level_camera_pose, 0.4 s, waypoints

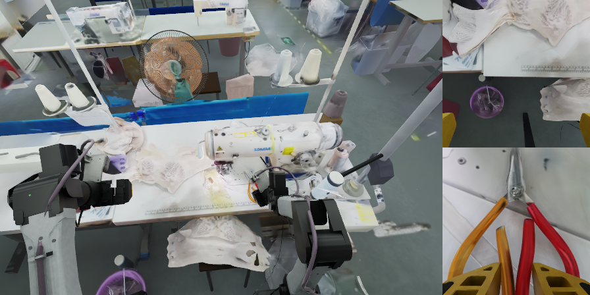R 148 851 457, -24 76 60, 89 -7 45, 22. L -330 548 297, -7 87 49, 99 2 11, 94. Camera 871, -1 77 64, 100 2 0
R537713364476576560589493545022 L417637324493587549599502511094

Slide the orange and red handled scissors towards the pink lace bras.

R510705352478572566593494537005
